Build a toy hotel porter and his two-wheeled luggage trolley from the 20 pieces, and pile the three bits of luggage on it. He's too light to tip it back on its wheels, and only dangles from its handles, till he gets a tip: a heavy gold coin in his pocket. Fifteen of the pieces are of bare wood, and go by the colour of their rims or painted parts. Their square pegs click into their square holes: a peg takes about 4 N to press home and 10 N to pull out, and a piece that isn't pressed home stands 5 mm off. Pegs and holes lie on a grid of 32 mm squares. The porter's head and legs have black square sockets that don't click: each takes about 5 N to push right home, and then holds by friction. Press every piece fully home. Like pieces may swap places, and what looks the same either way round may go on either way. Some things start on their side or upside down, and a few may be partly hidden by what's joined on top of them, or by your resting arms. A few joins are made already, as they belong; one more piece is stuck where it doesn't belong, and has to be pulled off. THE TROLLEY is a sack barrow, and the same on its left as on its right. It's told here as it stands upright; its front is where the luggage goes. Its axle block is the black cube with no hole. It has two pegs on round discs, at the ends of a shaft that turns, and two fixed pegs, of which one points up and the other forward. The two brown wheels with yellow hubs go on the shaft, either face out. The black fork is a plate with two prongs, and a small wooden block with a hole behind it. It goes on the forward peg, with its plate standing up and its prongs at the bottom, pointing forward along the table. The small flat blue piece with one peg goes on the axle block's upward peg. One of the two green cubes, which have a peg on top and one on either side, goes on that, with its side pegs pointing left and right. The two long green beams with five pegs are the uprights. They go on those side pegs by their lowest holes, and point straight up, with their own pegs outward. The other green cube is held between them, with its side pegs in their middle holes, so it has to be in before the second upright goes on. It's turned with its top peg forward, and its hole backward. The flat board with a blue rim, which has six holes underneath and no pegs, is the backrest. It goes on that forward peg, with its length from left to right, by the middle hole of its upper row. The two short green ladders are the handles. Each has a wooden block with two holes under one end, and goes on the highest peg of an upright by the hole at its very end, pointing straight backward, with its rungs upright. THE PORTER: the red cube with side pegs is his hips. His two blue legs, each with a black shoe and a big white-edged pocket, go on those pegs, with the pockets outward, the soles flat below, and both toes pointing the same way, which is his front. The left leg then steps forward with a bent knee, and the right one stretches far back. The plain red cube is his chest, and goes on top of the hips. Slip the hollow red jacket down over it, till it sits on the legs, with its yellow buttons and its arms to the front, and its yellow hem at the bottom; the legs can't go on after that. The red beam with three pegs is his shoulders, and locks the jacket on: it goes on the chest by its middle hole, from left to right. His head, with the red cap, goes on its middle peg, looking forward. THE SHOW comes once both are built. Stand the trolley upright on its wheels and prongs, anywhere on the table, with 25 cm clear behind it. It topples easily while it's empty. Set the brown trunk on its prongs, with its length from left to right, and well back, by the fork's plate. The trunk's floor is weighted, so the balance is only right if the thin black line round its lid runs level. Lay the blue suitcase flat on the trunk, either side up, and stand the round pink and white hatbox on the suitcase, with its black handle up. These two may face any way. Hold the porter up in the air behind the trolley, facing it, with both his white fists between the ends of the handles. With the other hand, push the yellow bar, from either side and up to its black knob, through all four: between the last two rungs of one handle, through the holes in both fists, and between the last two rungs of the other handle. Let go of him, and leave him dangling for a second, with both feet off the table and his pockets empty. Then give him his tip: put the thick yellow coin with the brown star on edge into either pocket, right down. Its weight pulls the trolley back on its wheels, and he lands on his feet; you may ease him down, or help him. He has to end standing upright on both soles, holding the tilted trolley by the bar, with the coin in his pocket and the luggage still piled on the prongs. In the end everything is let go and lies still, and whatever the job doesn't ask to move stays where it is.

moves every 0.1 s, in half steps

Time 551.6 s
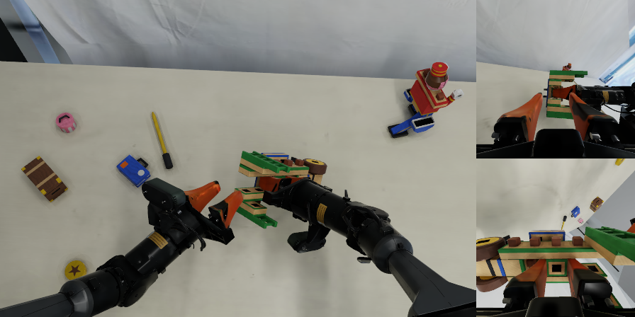C562 R514704346437551558424446465031 L494687334567520571571456445050

R457490484506476506490
R461488486506480506490
R465486488504484508490
R468484492504486508490
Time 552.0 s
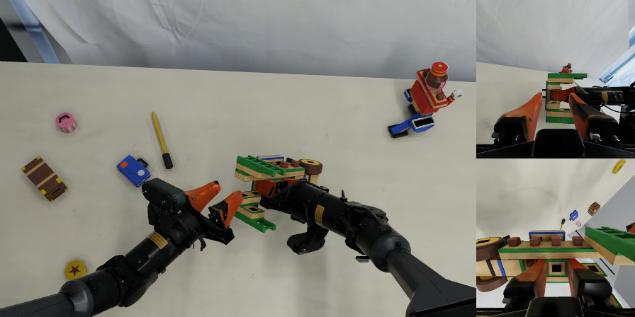C562 R513705345435551556425447461031 L494687334567520571571456445050

R470484492504488508490
R470482492505488510490
R472482494505488510490
R478484495502490508490
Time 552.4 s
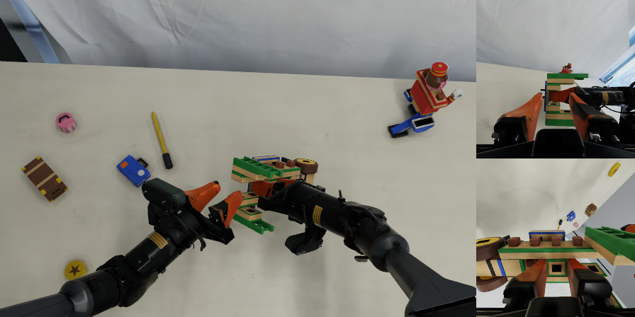C562 R511704344432549555427446458031 L494687334567520571571456445050

R484488497502494506490
R492494498
hold
hold
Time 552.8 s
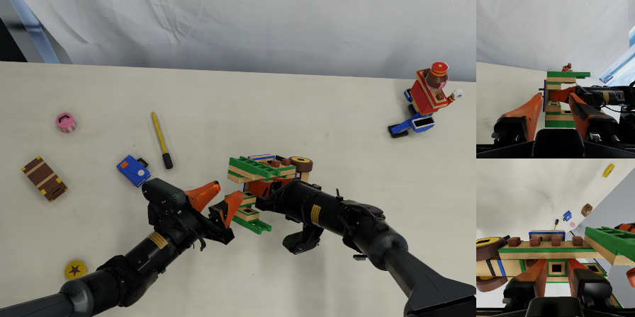C562 R509703344430547553429445456031 L494687334567520571571456445050

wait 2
L506504508
L513508517
L517508523
L517504523
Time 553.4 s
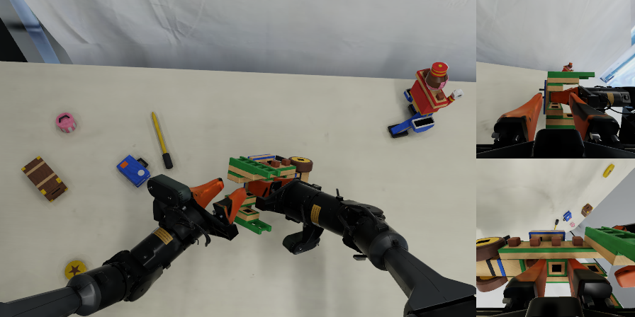C562 R509703344430547553429445456031 L496688336567521571572456446050

L517502521
L515500517504500498500
L509500510
L509498510
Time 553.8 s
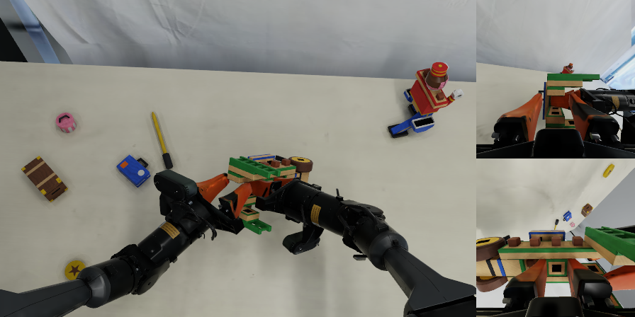C562 R509703344430547553429445456031 L498689339567520571571456445050

L511498511
L511498513
L509500510
L506498508
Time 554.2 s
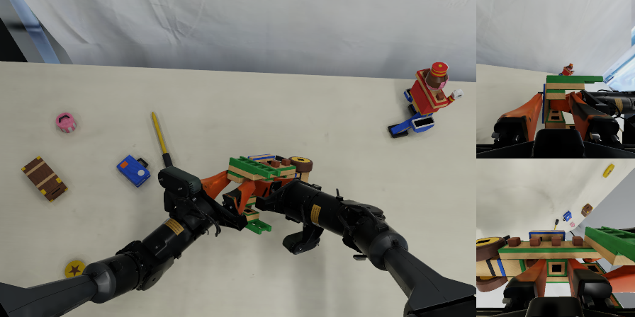C562 R509703344430547553429445456031 L500689341567520572571456445050

L504498504
hold
L500498500500500500460
L500498500500500500460
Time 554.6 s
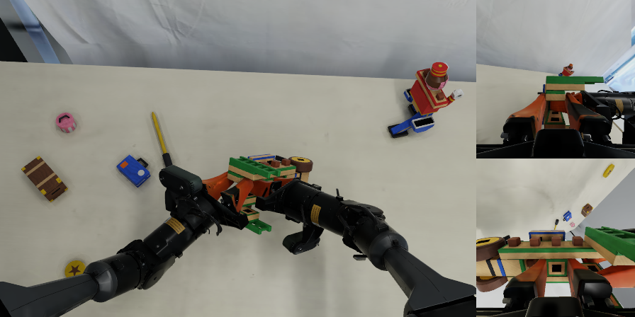C562 R509703344430547553429445456031 L500689341567520572571456445034

L500498500500500500465
L500498500500500500470
L500498500500500500470
L500498500500500500470
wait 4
R500500500500500500516
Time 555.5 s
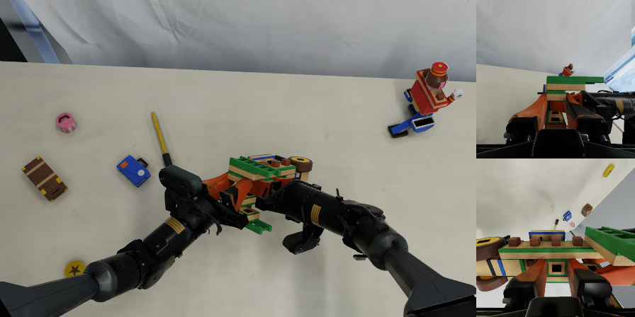C562 R509703344430547553429445456032 L500689341567520572571456445031

R500502500500500500516
R500502500500500500513
R502504500 L502494500
R504506500 L502492500
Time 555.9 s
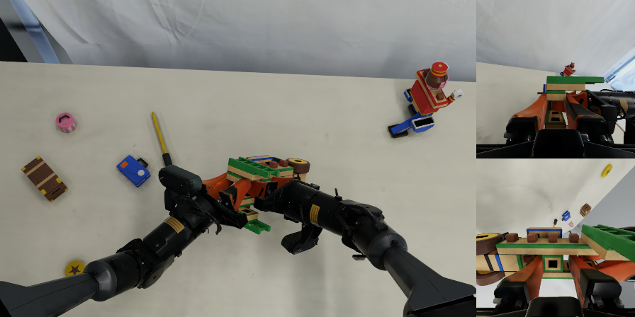C562 R508702344429546553430445455045 L500691341566522572572457446031

R504506500 L502492500
R504504500 L502492500
R504504500 L502492500
R504504500 L502492500
R504504500 L502492500
R504504500 L502492500
R502504500 L502492500
R502504500 L500494500
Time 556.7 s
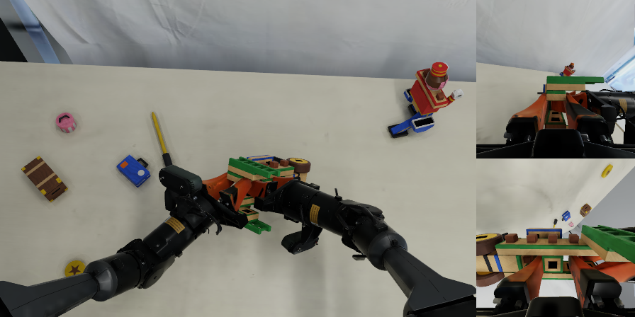C562 R508702344429546553430445455045 L500690341567521572572457446031

R502504500 L500496500
R502504500
R502504500
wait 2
R515494489 L506488500496504504490
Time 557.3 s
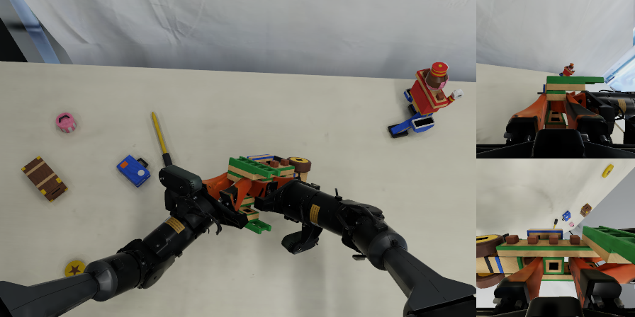C562 R509702344430547553430445455045 L500690341567521572572457446031

R531486480 L514476499492506508490
R551472483496510502500 L516468499489508517490
R562460491494518506500 L514464497483508523490
R544470494494514506500 L504474498487504519490
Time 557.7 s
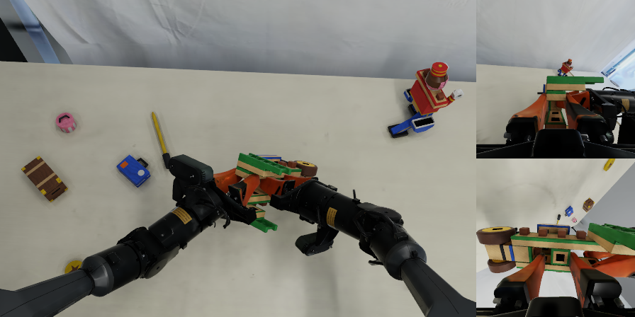C562 R516697343432546557428443460045 L504685341569529567572459444031

R545472514492522508500 L492486494483502525490
R556476537489534511500 L479498491480502535490
R571472554487546513500 L465506488474500543490
R588468571489554513500 L451516483471498550490
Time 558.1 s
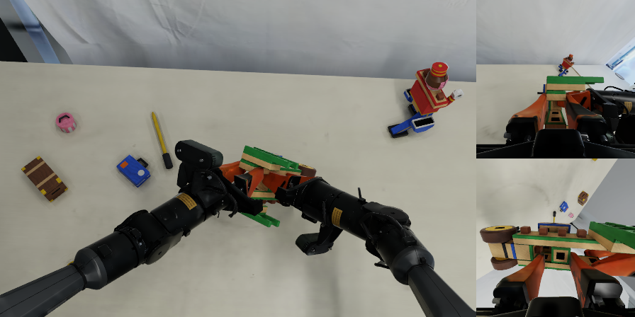C562 R517692342431543558432434468047 L505679341566540563575464445031

R605468587489562511500 L435528477467496554490
R622472600487572511500 L418542470465492560490
R625484595488570505500 L424552468469494552490
R633496589490568499500 L434564465472496542490
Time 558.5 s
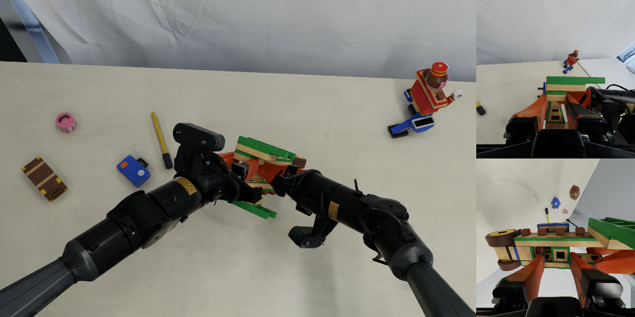C562 R514687344429540558437428472047 L502673342560551562580470448032

R639506587492566494500 L442572467476496535490
R639508585492566494500 L444574467478498535490
R639508583492564494500 L444572467478498533490
R637508583492564494500 L444572469478498533490
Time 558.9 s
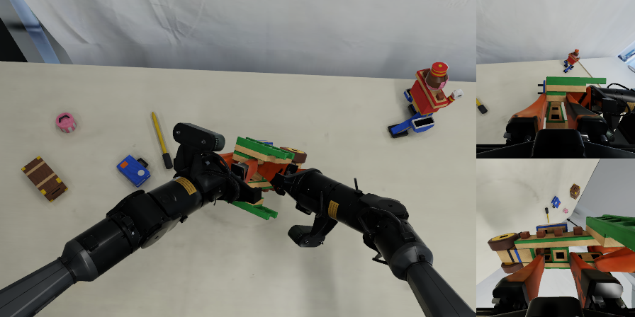C562 R514687344430540559437428473047 L502674342559552562580470448031

R637508583492564494500 L444572469478498533490
R637508583492564494500 L444572469478498533490
R637508583492564494500 L444570469478498533490
R637508583492564494500 L444570469478498533490
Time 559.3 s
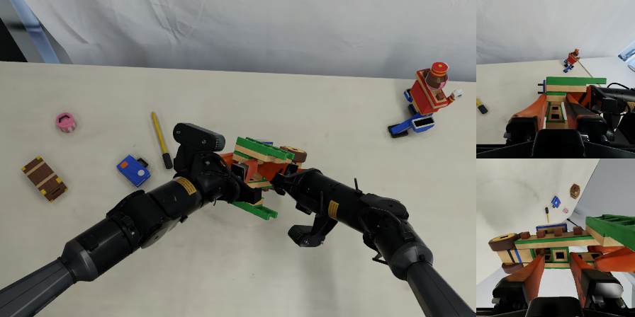C562 R514687344430540559437428473047 L502674342559552562580471448031

R637508583492564494500 L444570469478496533490
R637508583492564494500 L444570469478496533490
R637508583492564494500 L444570469478496531490
R500500500500500500500 L500500500500500500490
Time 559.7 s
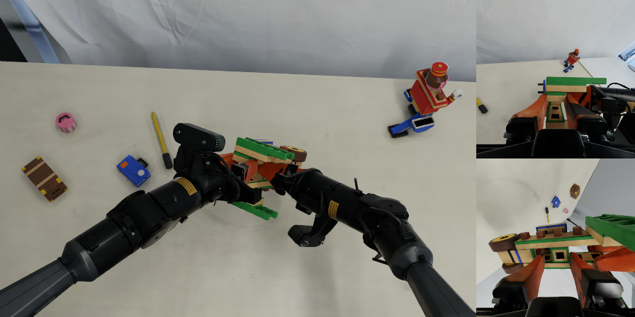C562 R514687344430540559436428473047 L502674342559552562580471448031

hold
R513500511500506500500 L494508496
R513500511500506500500 L492508498
R518498505498508500500 L492508498
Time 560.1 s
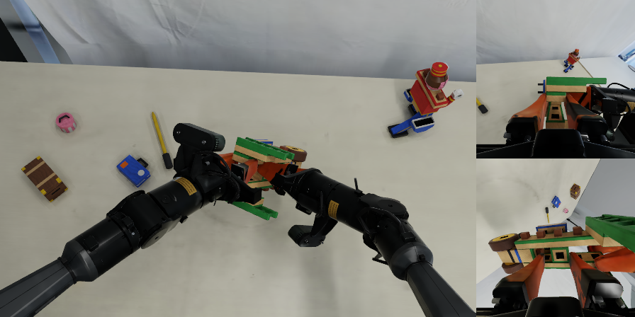C562 R514687344430540559436428472047 L502674342559552562580471448031

R524494499498508500500 L492508498
R537490488498508500500 L492508498
R547490477498506500500 L492508496
R553490471 L494508496
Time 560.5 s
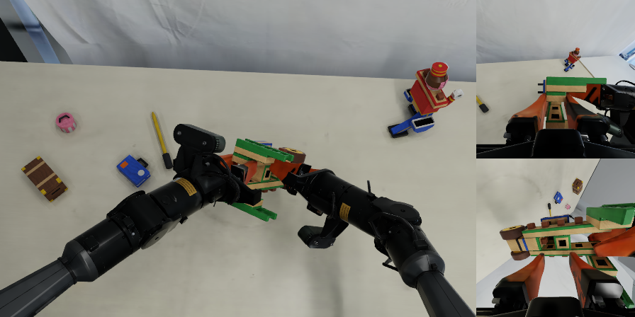C562 R521685343433539563435428476047 L502675341558553561581471448031

R542490462 L496502498
R530490460 L500494500
R518494467496494500500 L500492502
R512494471496494500500 L500492502
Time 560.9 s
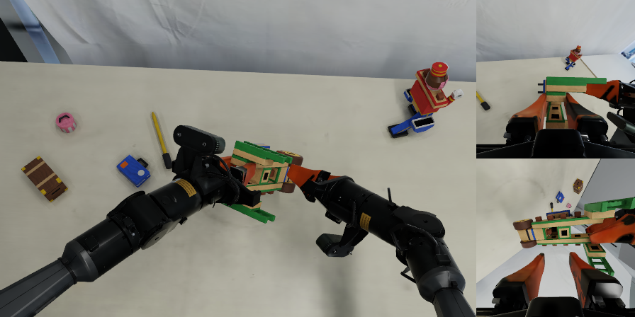C562 R527683339434540564434428476047 L501676341558555561581472448031

R511496473 L500494500
R511498475 L500492502
R509498475 L500494502
R507498478
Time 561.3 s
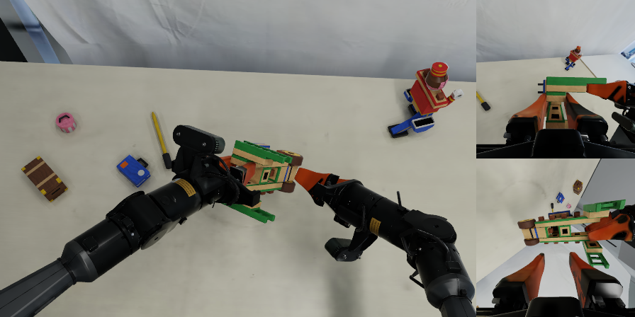C562 R530681337434540563434428476047 L501675341558554561581472448031

R507498478 L500496502
R507500480
R503502482
R497502484
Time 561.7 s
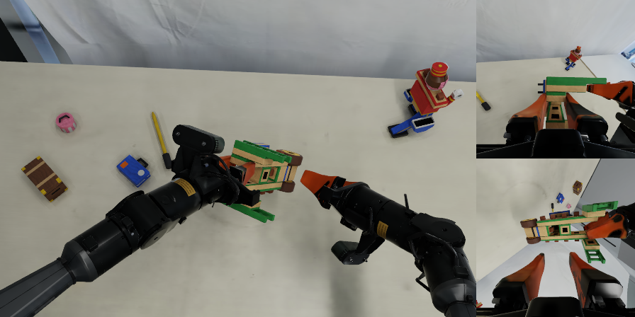C562 R532681336434540563434428476047 L501675341558554561581472448031

R495504486
R493504488
R493504490
R493504490
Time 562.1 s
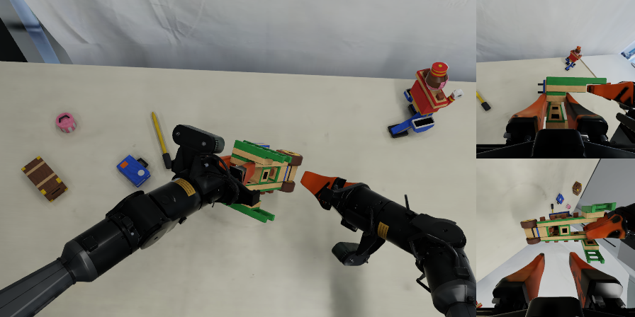C562 R532681335433540563435428476047 L501675341558554561581472448031

R493504490
R496502494
hold
hold
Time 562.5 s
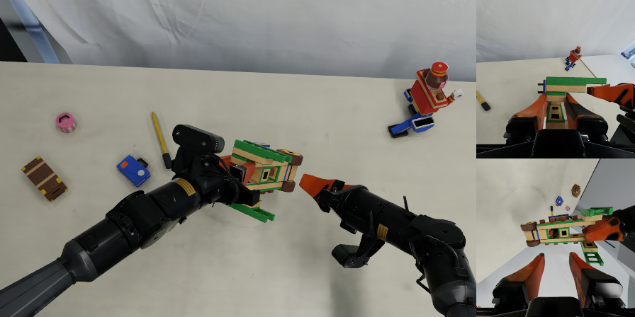C562 R531681334432540561435428476047 L501675341558554561581472448031

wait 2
R507496516498508504500 L488490499496498506490
R514492531494516506500 L474482499493496512490
R525488555489528513500 L456494494483494523490
R536482576487538517500 L445514489476492531490
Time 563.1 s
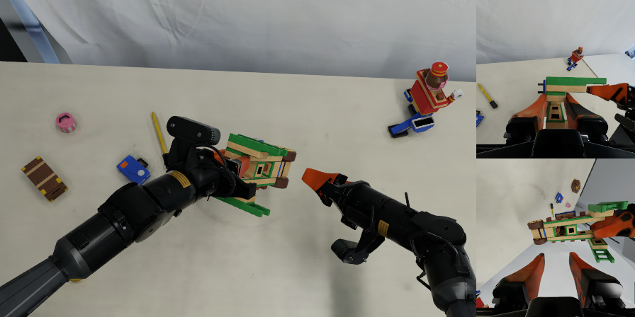C562 R533680338435540565437424484047 L498671342554558561583474451031

R545480586487544519500 L441538481470492538490
R545478588487546521500 L439554477466494542490
R547478586487546523500 L438564473464494542490
R546478582487544525500 L438568473462496542490
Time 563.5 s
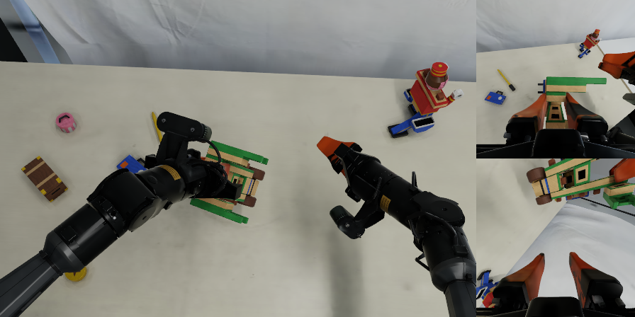C562 R540678350448540575444417504047 L489674339540575553589483457031

R546478580489544527500 L442578469460496542490
R546478578491544526500 L442582467458496542490
R546478574492544528500 L444584465458496540490
R546478572492544528500 L446582463458496540490
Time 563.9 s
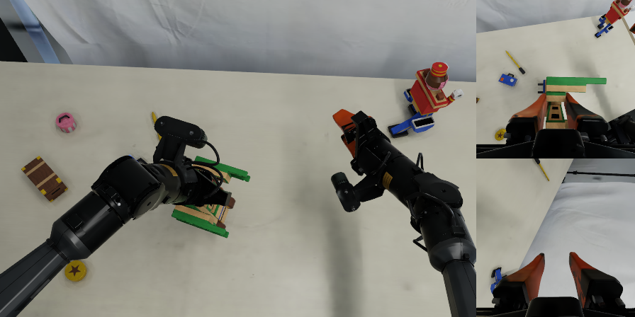C562 R547675361459538583459411520047 L482682335525589539592492461031

R546478570494544530500 L454576466466498534490
R543480562496540528500 L464568472473498527490
R533484548497530520500 L473556479479500519490
R528486541497526518500 L477546481483500517490
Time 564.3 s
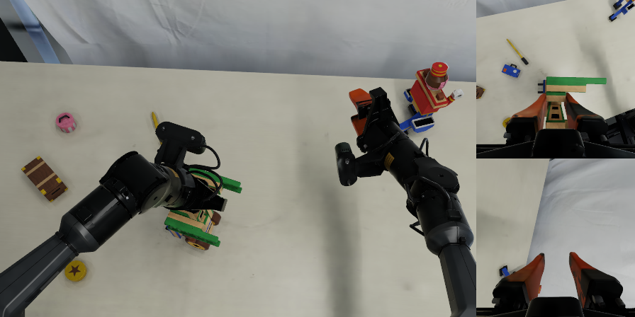C562 R553673369471536589476408530047 L479687333518593532592496461031

R524488535499524516500 L479542481485500515490
R524490533499522514500 L481540481485498515490
R522490529499520512500 L481538481485498515490
R517492523499516510500 L481538481485498515490
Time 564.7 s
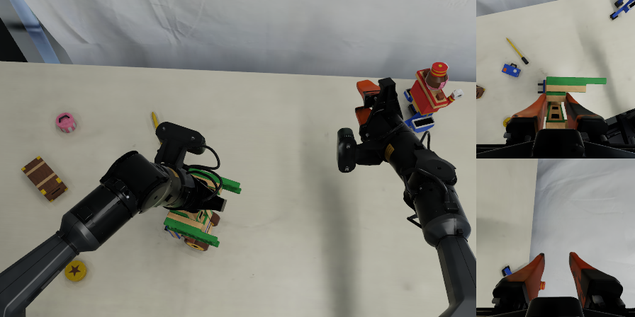C562 R556672372477535591486407533047 L479688333517593531592496461031

R515492521500514508500 L481538481487500515490
R515492521500512508500 L483532485489500511490
R517492523500514508500 L489520491492500506490
R517490523501514510500 L496508494
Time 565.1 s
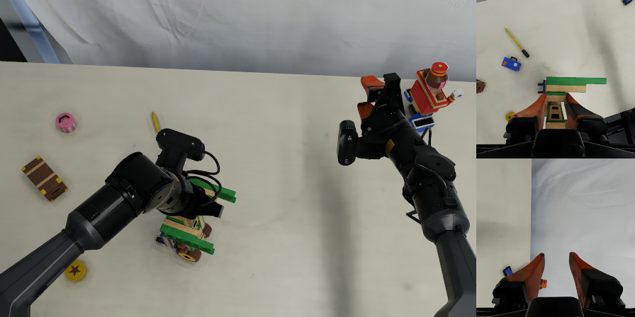C562 R558672374480535592491406534047 L476692331512596526592498462031

R513492519500512508500 L500502498
R509494514500508504500
R507496510500506502500
R505496510
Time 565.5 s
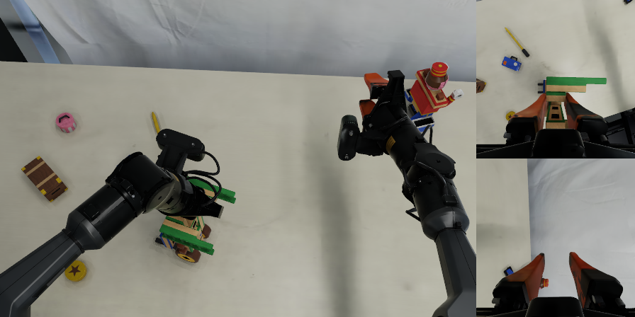C562 R558672375482534592496406534047 L476692331512596526592499462031

R505496510
R505496510
R504498506
R502498504
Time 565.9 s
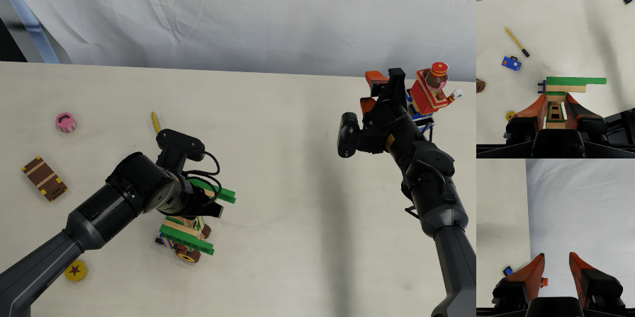C562 R559671376483534592496406534047 L476692331512596526592499462031

hold
hold
hold
hold
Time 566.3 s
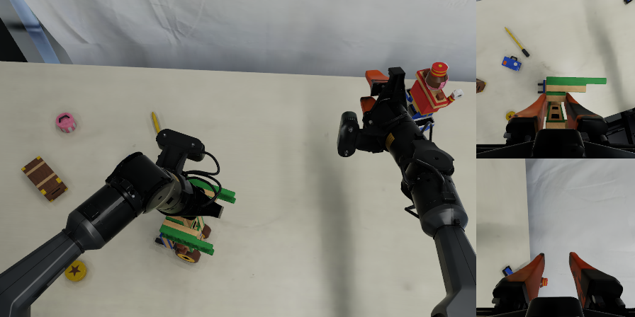C562 R559671376483534592496406534047 L476692331512596526592499462031

L504502502
L508506506502502498490
L508506508
L508508508
L506510506
L506508504
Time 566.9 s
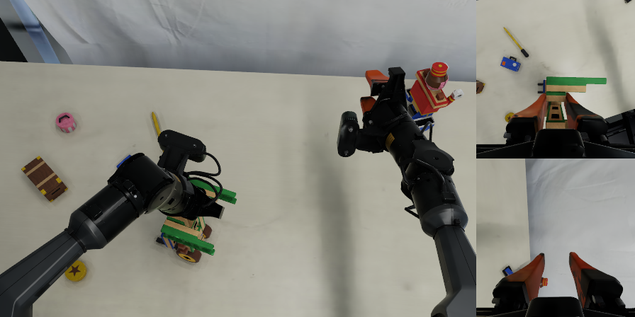C562 R559671376483534592496406534047 L477694332512596526592499462031

L506506504
L506502504
L504500504
L504500504502500498516
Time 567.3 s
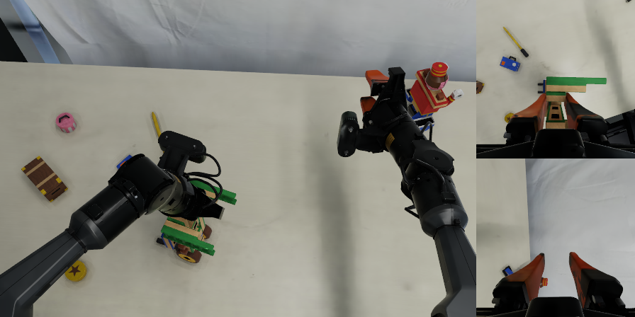C562 R559671376483534592496406534047 L477694332512596526592499461032

L504500504502500498516
L504500504502500498513
hold
hold
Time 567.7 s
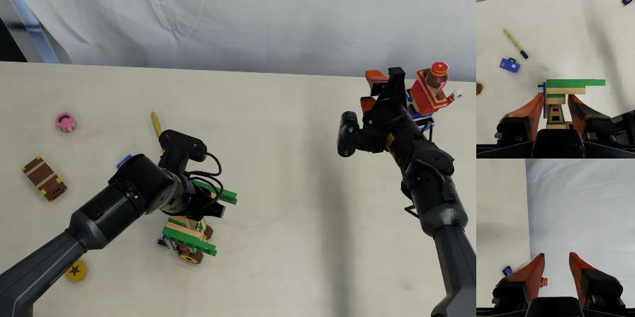C562 R559671376483534592496406534047 L477694332513595527592498461045

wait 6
L498486492500500498500
L495472484502500498500
L491448480506494492500
L489430479509490487500
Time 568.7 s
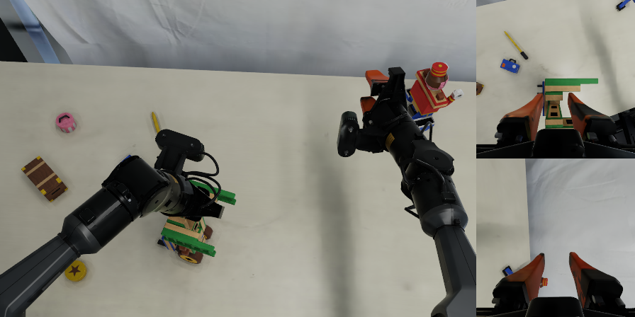C562 R559671376483534592496406534047 L477690331516594529592496462045

L481428491509486485500
L474432503509486485500
L465450522503476484500
L458464534499464484500
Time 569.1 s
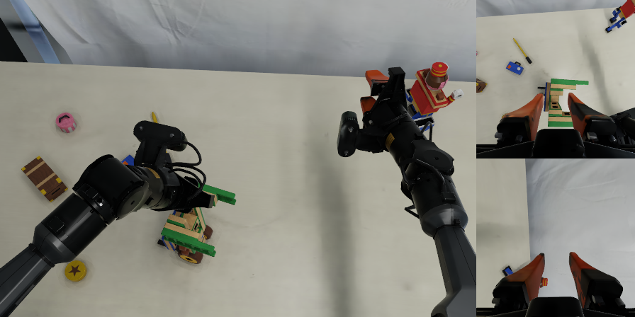C562 R559671376483534592496406534047 L474681333521591536595489471045

L454480543493456482500
L454488545489452483500
L454494545487452483540
L454504545487452485540
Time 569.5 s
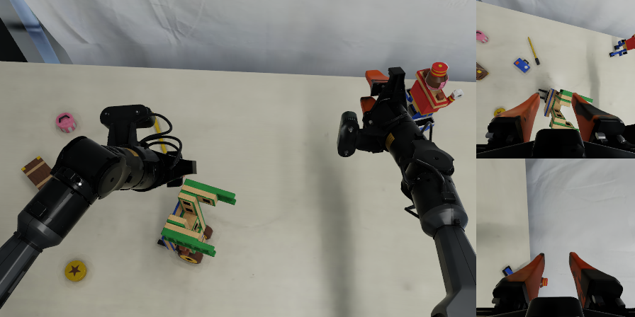C562 R559671376483534592496406534047 L466678340521590538598479497069

L452512541485452485540
L452516541483452485521
L450516541483452485508
L450518541483452485500
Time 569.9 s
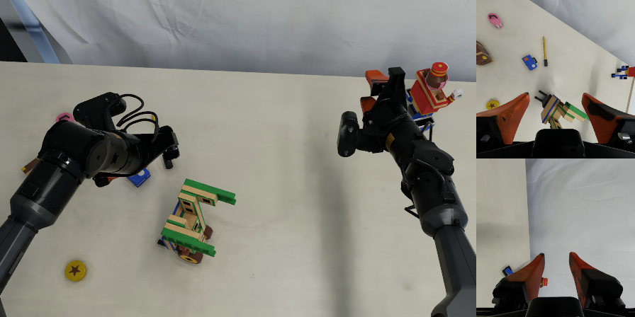C562 R559671376483534592496406534047 L458681347519591537593471524099

L446518537483452485500
L446520537483452485500
L444520533483452485500
L442522533483452485500
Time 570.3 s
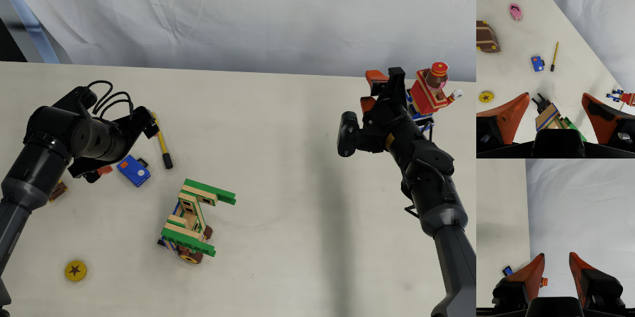C562 R559671376483534592496406534047 L449684354517592536580466550099

L439524529483452485500
L439526527483452485500
L439528525485452485500
L437528525485452483500
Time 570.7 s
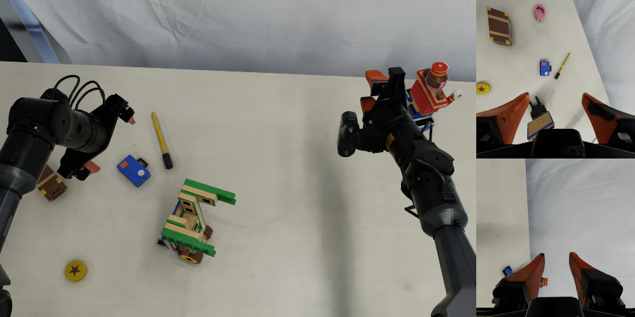C562 R559671376483534592496406534047 L439688358516593533560464572099

L437528525487452483500
L437530525487452483500
L437532525489452485500
L435534524489452485500
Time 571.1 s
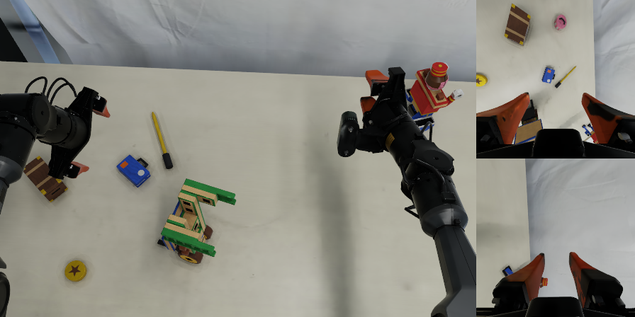C562 R559671376483534592496406534047 L428692362515594532535465587099

L433536520489452483500
L433540516487452483500
L433546512485452483500
L432548510485452483500
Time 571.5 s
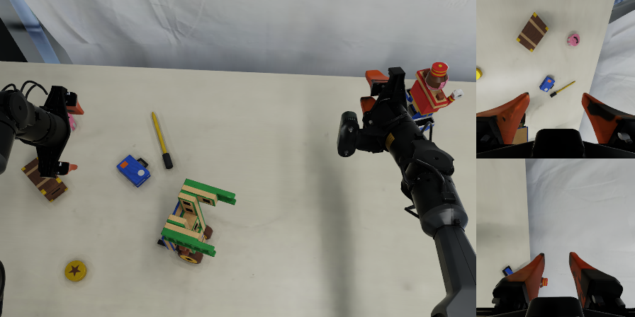C562 R559671376483534592496406534047 L417698365515594531507468594099

L432552506483452483500
L434554502483452483500
L434556498483454483500
L436558495483454483500
